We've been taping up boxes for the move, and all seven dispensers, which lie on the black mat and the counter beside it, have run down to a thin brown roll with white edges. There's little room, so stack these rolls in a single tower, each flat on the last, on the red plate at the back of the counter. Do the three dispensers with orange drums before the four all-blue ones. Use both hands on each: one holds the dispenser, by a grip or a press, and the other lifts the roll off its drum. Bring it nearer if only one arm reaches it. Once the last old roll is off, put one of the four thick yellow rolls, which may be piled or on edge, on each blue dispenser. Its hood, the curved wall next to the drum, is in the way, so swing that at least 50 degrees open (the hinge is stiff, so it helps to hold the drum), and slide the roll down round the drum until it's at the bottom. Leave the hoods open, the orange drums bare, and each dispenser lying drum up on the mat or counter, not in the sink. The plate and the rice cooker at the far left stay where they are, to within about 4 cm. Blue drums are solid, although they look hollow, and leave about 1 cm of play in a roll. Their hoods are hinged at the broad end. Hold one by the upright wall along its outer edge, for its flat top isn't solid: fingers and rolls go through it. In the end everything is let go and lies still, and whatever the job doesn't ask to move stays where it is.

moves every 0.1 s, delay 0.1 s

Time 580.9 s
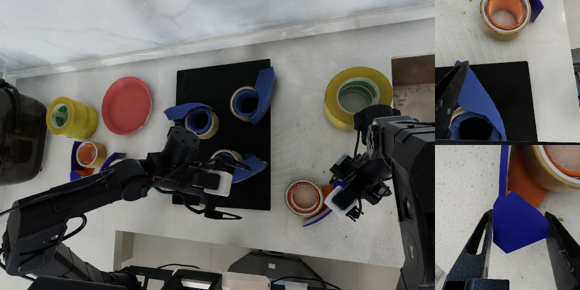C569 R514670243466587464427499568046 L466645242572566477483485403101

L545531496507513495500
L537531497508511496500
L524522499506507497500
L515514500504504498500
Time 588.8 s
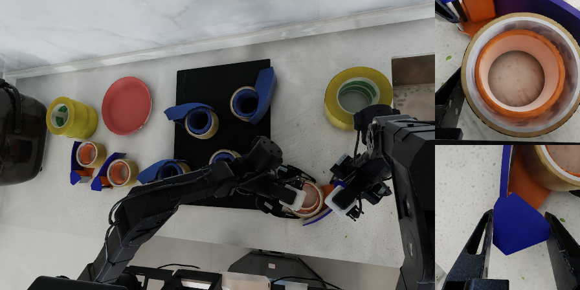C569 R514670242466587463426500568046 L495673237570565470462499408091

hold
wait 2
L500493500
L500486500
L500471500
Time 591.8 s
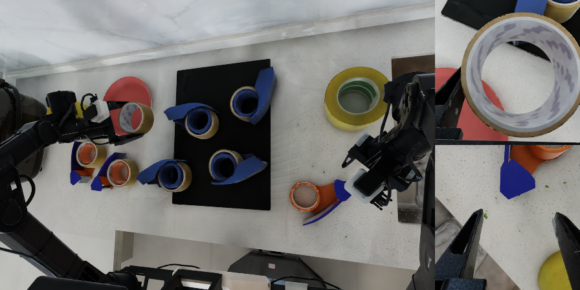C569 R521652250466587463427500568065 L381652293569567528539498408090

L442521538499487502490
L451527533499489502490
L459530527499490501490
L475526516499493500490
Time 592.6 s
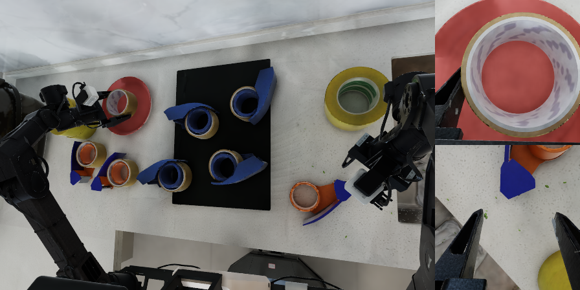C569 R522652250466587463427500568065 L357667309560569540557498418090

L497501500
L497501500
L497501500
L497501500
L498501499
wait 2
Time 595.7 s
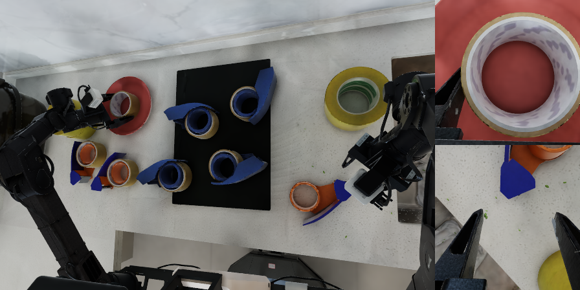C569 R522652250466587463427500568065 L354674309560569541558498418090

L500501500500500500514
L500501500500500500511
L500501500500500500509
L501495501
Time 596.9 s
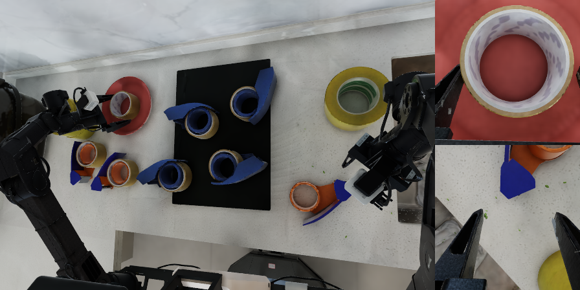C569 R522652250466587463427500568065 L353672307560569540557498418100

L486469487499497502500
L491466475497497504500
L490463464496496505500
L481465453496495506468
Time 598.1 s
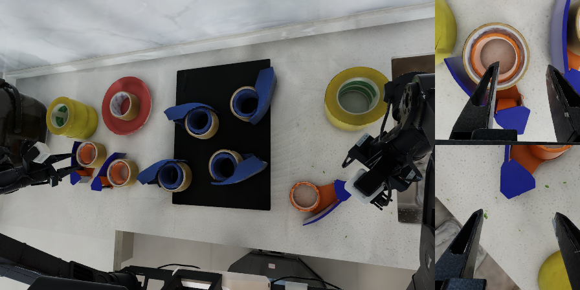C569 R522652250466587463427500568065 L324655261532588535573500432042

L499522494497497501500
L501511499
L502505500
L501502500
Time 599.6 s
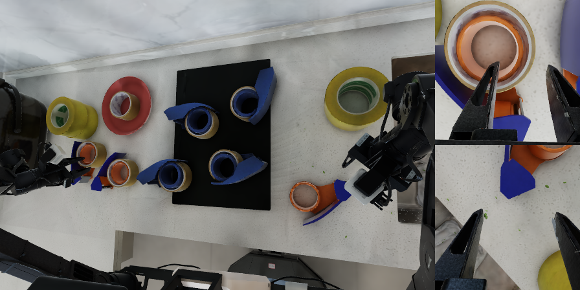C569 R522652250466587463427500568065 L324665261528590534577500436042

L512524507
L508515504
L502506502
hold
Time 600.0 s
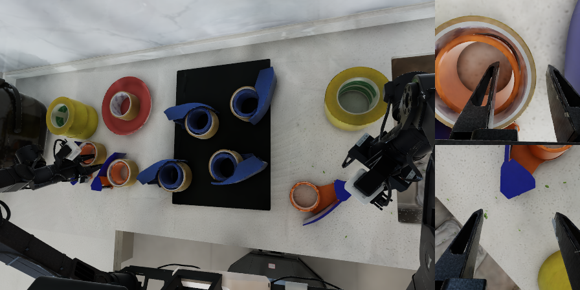C569 R522652250466587463427500568065 L328673264529590533577498437042

L500500500501500501460
L500500500501500501460
L500499500500500500473
L500499500500500500484
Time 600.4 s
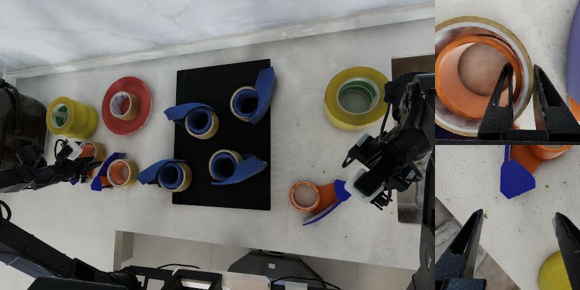C569 R522652250466587463427500568065 L328674264528590533577499437016

L500499500500500500484
L500499500500500500485
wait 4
L500493500
L500486500
L500469501501496500490
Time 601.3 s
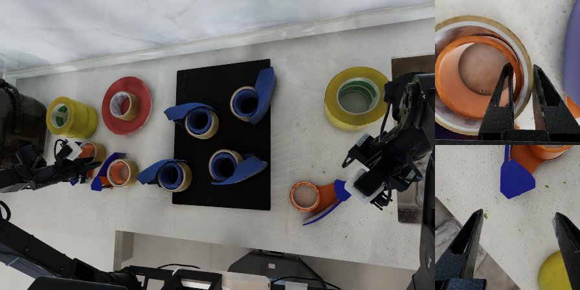C569 R522652250466587463427500568065 L328673263529590532578497437015

L500454505502492501490
L505451507503482502490
L510457507503474503490
L518471503502472502490
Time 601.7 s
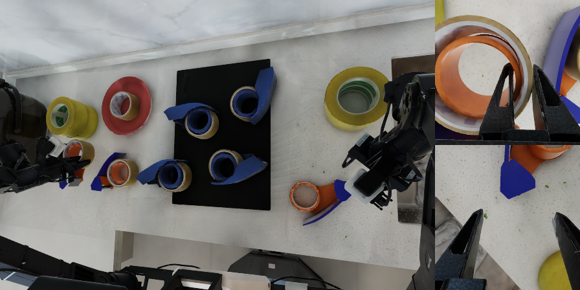C569 R522652250466587463427500568065 L330658264522590536589497455015

L522481503502472502490
L523488502502472502490
L524490502502472501490
L524490501502471501490
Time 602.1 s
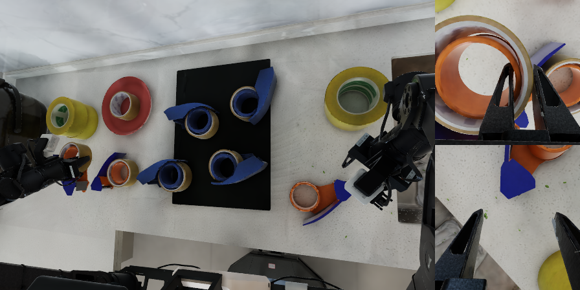C569 R522652250466587463427500568065 L337651265502591541600498499015

L524490501502470501490
L526488498502471501490
L528487496502472501490
L533487487502474500490
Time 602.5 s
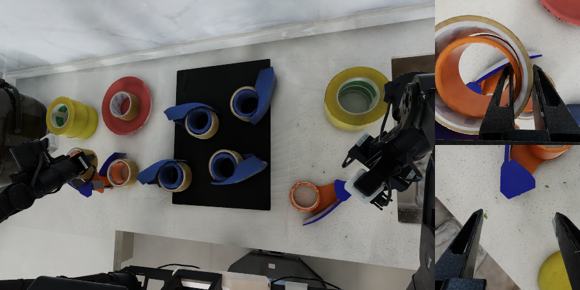C569 R522652250466587463427500568065 L344649264483591539591499540015

L536487483502477500490
L541490474501483500490
L546494467501487500490
L547503462500491500490
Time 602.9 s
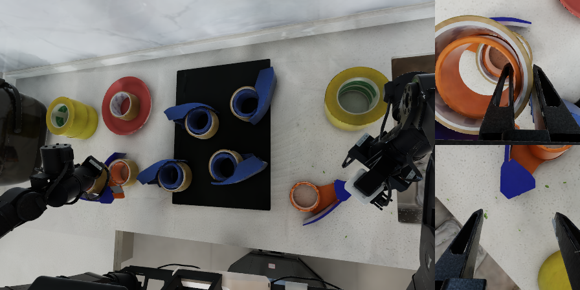C569 R522652250466587463427500568065 L359645255468590530567499574015

L546512459499494500490
L541529462499495500490
L538543464498497500490
L525551474498497501490
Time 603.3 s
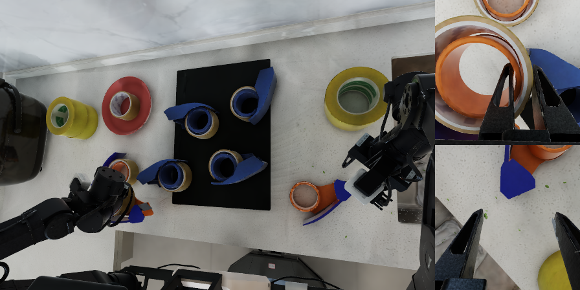C569 R522652250466587463427500568065 L377651241465590526555497583015

L514553483498498502490
L504541492
L500530495
L499518499
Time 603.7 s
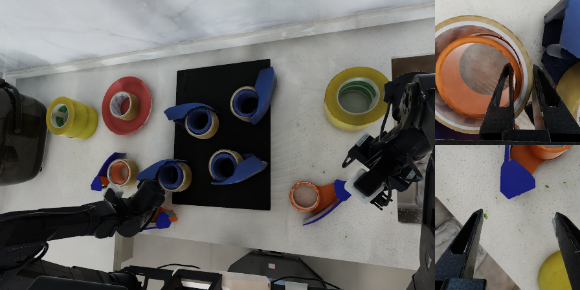C569 R522652250466587463427500568065 L383668235464590523553500585015

L498513500
L499507500
L499503500
L499502500
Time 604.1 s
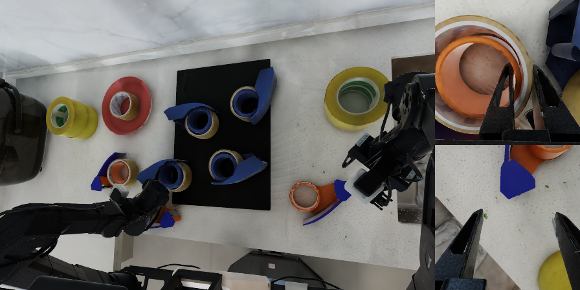C569 R522652250466587463427500568065 L383673235464590524553499585015

L499502500
L499502500
L499502500
L499502500
L499502500
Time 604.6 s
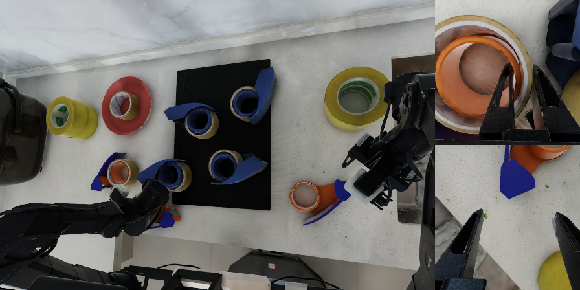C569 R522652250466587463427500568065 L383673235464590524553499585015

R494500499 L499502500500499500527
R487501497 L499502500500499500527
R468501493499502501500 L501496499500499500521
R454502490498503502500 L503489498500500500505
R440501487498503504500 L509479496
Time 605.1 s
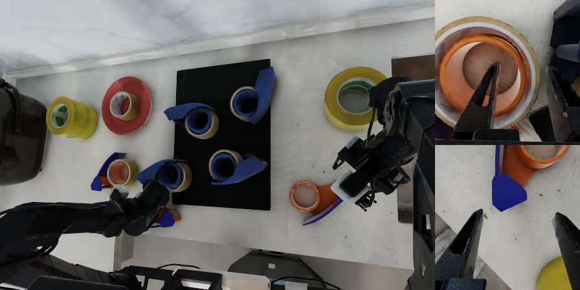C569 R517652249466587463429502571065 L382674234463590523552500585040

R433500486498504505500 L514471496
R430499484498504506500 L515472500501508498500
R431499484498505506500 L512476504501516498500
R431498483498506507500 L507480510500523497500
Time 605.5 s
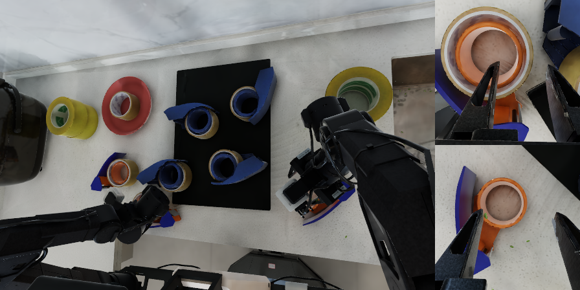C569 R490653243457583464438502578065 L386664233464590524558501581041

R431498483497506507500 L505483513499527496500
R432498483497506507500 L502487515499526496500
R432499483498506507500 L499489515499526496500
R432502481497506507500 L497490515498526497500
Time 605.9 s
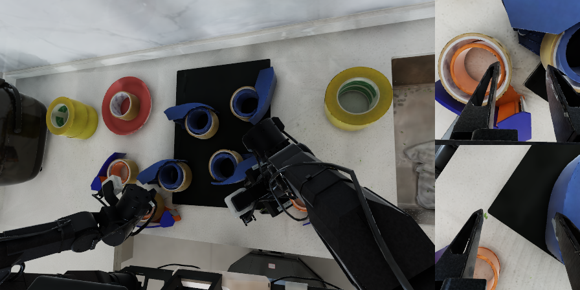C569 R463652238445577468449500586065 L388659238480592533586501551041

R432503481497506507500 L496490516498526497500
R433506481497506506500 L496491515498528498500
R433508480497506505500 L495491515498529498500
R432510480498506505500 L495491514498530499511
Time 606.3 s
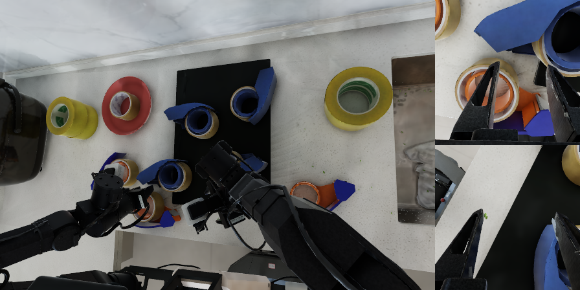C569 R438651232435571472461500592065 L387656242497595532600500508041

R431513479498506505500 L494491513499530500511
R439518479498504504500 L493491510499531500517
R446524480499503502500 L492492508499532500512
R464524485499502500500 L491492506500531500518
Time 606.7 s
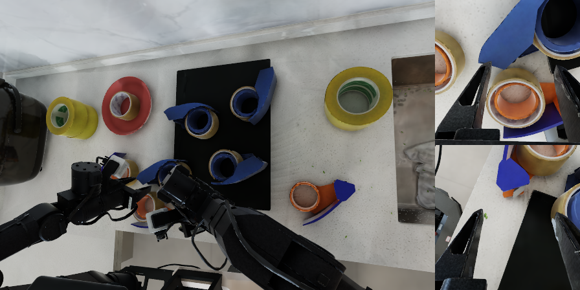C569 R413654226427565478471499596065 L386654246513596526591499459059

R478521487499500500500 L491494504500531499513
R491514493 L491495501501532499518
R496507497 L490496500501532499513
R497503497 L490497498501532498516
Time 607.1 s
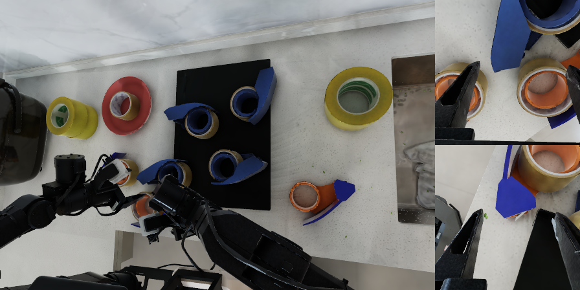C569 R406659222427565479472500596065 L383652246525595518559499419082

R498501498 L490498498501530497510
R498501498 L490499496500530496510
R498501497 L490499495500530495506
R498501498 L490501494500529494500
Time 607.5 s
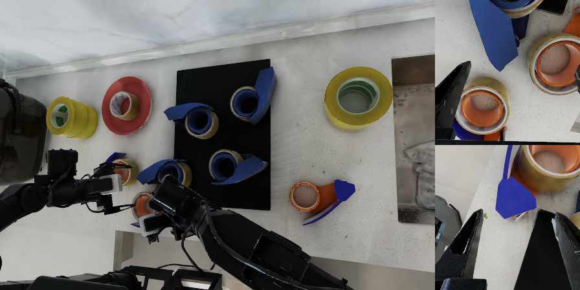C569 R406660222427565479472500596065 L380651243535593504514499401098

L490502493499529493500
L489504492497529493500
L489505492496530492500
L490507491495531492500
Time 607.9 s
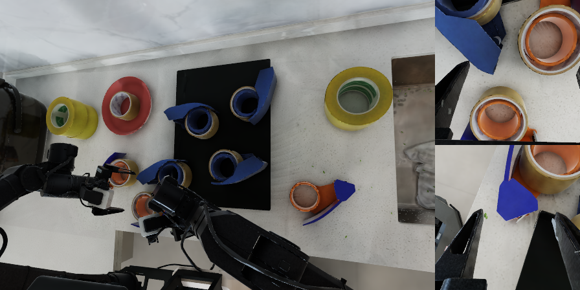C569 R405660222427565478472500596065 L376653239542589485467500405100

L490509490494531492500
L493512489493527494500
L496514490494523496500
L500511493496517497500
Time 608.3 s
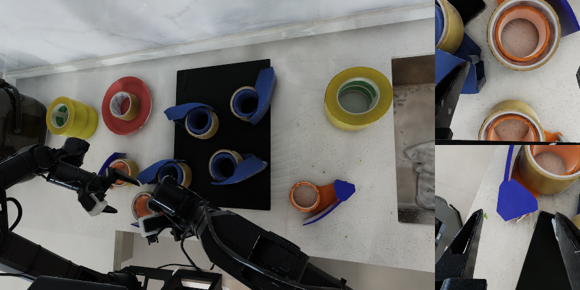C569 R405660222427565479472500596065 L372657234540583461431499427100

L503508495498511499500
L502504498500505500500
hold
hold
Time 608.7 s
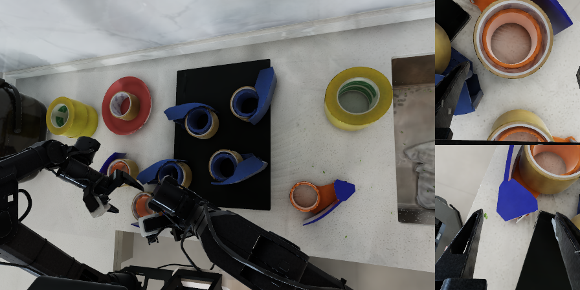C569 R405660222427565479472500596065 L373660232536581454423499437100

hold
R496506499500502500500 L506505498500504500500
R492512498500504500500 L511510496500507500500
R487521495499503500500 L511514493500505499500
R484527494499503500500 L507515491
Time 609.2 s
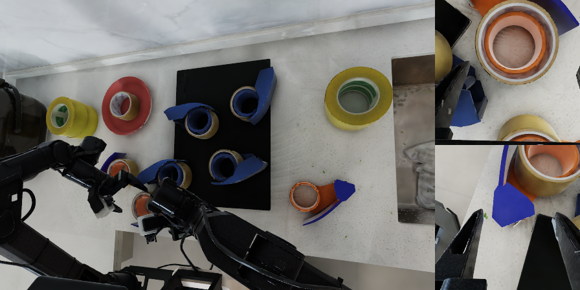C569 R404661222426564481475499597065 L374662232534581453420499441100

R487524495 L506514490
R491518495 L506514490
R495509497 L507515490
R498503499 L508515489
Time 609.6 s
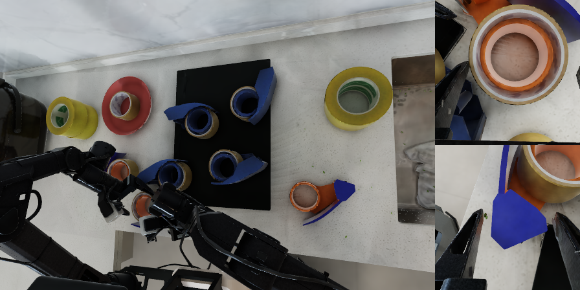C569 R399669220425564483478500597065 L377668228533582453418500442100

R500501500500500500460 L507513490
R500500500500500500460 L506511492
R500500500500500500460 L504506495
R500500500500500500460 L502502498
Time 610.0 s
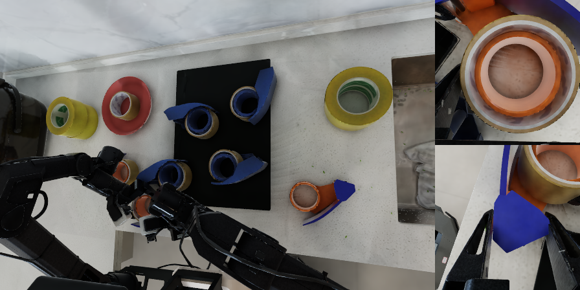C569 R398669220425564483478500597046 L379673225533582453418500442100

R500500500500500500460 L501500500499500500460
R500500500500500500460 L501500500500500500460
L500500500500500500460
L500500500500500500460
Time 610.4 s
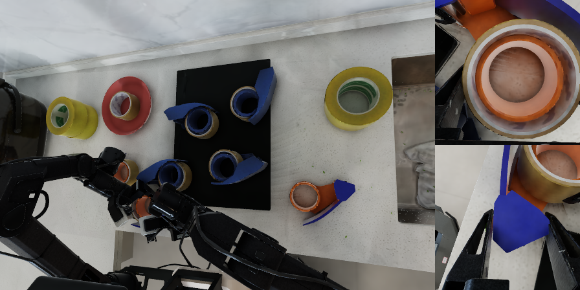C569 R398669220425564482478501597046 L380673225534581452418500442090

L500500500500500500460
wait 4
L500493500
L500486500
L500471500
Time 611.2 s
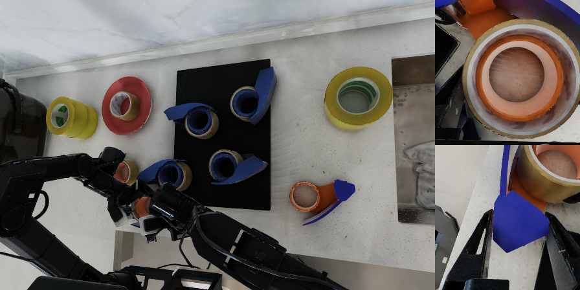C569 R398669220425564482478501597046 L380672225534581452418500442090

L500461501
L500456508500496500490
L500455514500492500490
L499464533499485498490
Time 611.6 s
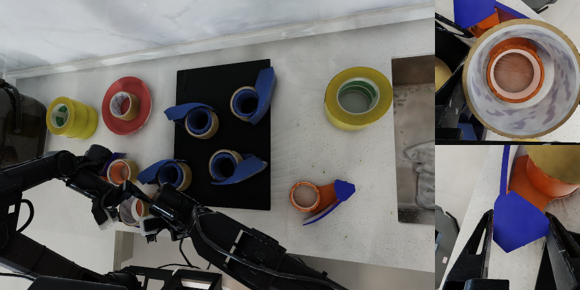C569 R398669220425564482477501597046 L380660225534580451419498441090

L497472547498480497490
R500493501 L494486554498477496490
R500485501 L493493554497475496490
R501467502500502500490 L490500551498473497490
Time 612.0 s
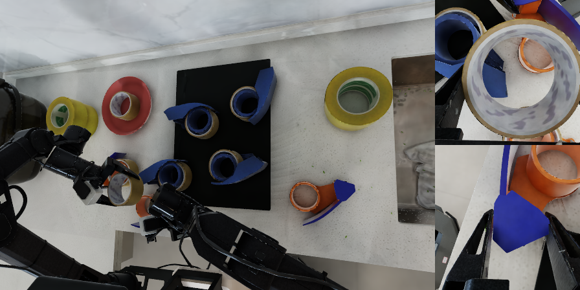C569 R398669220426565483478501597046 L379648242551576460440499420090

R500448502501503501490 L489503548500472498490
R505431511502508504490 L486504545500472500490
R512424520501512505490 L485506546502472502490
R525437532501517504490 L483507547503473503490
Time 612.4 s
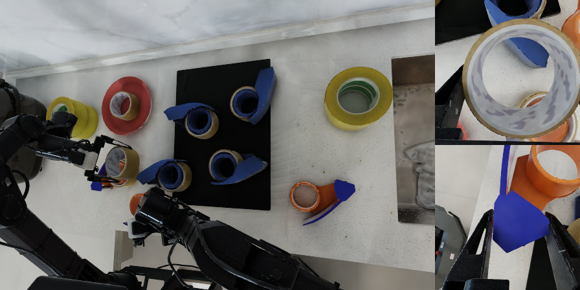C569 R401655222427567489486502599046 L375649261564574482476497403090

R534452538502520504490 L483507547503474504490
R541471540502522503490 L481506549502475505490
R544482541501524502490 L480505551502477505490
R544488538501525502490 L479505553502478505490
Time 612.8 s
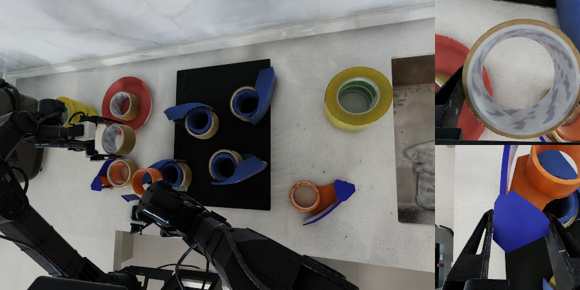C569 R413642236426566511515501599046 L368652279562579506514496401090

R544490535501525502490 L478506554501479506490
R543491531501526502490 L478506552501480506490
R543492529502528502490 L478505551501481505490
R542491524502528502490 L484504539501485503490
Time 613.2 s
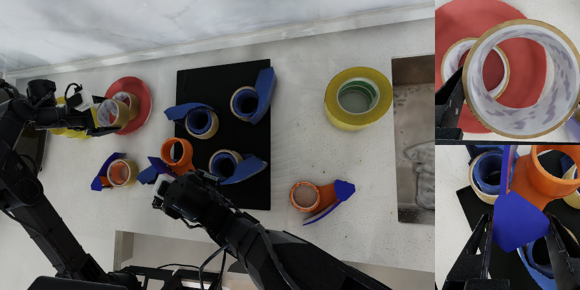C569 R430641250435566538550500586046 L360655299551583522544497410090

R542492521501528502490 L488504529501489503490
R542492517501528502490 L493502516500493502490
R542493514501529502490 L496500511502496501490
R542493509501529501490 L499499504
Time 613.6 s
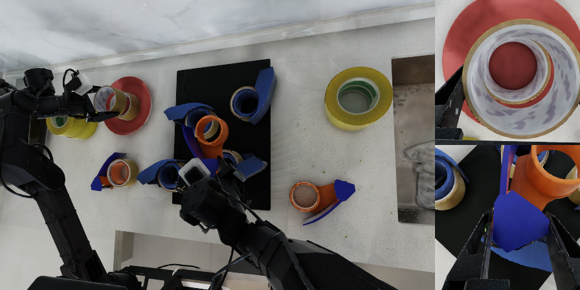C569 R446641259456565562581500558046 L355657309545585529557498418090

R542494506501528501490 L500498502
R543496501501528501490 L500498501
R544499497501528500490 L500498501
R542506493500526500490 L500498501
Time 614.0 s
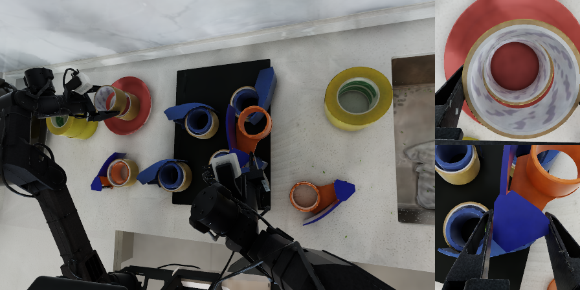C569 R465640262487564576599500517046 L354657309544585529558498418090

R541512492500525500490 L500498501
R537528491499523499490 L500498501
R533542491499521499490
R523555492498515497490
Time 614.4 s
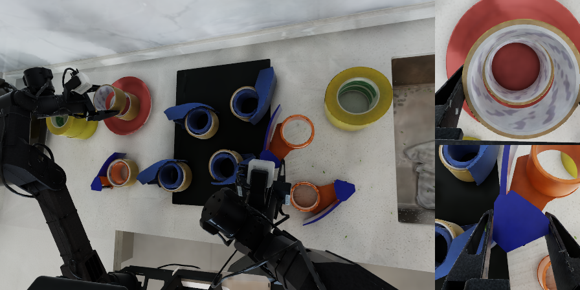C569 R480646260512563577598504480046 L354657309544585530558499418090

R515560494497510496490
R508550495497505497490
R505539495497502497490
R502526497
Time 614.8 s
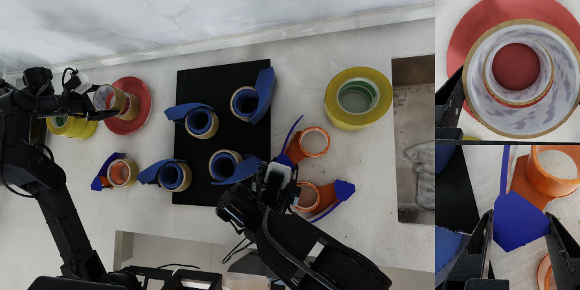C569 R485662259523564574595503468046 L354656309544585530558499418090

R501518498
R501511498
R501505499
R501503499
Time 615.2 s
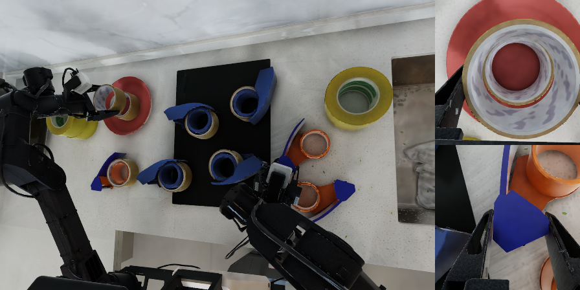C569 R485669258524564573594502467046 L354657309544585530558499418090

hold
hold
hold
hold
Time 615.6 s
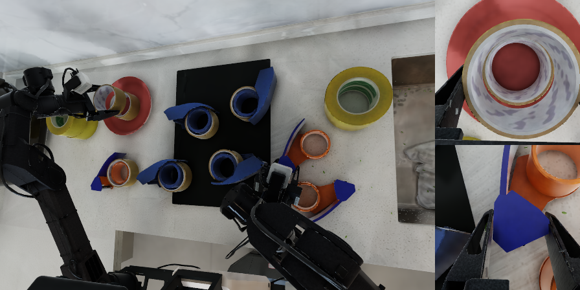C569 R485669258525564573594501467046 L354657309544585530558499418090

hold
R500500500500500500521 L500503500
R500500500500500500521 L500506499
R500495498500500500517 L500511498
